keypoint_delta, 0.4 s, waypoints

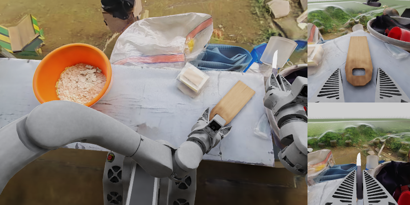R 413 605 316, 27 49 83, 95 0 -31, 15. L 236 746 204, 54 63 55, 71 0 -70, 103. Camera 767, -4 94 35, 100 4 0

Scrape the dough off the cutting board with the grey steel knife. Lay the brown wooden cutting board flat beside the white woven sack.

R500500501513500495484501504 L481468491502504495494504501
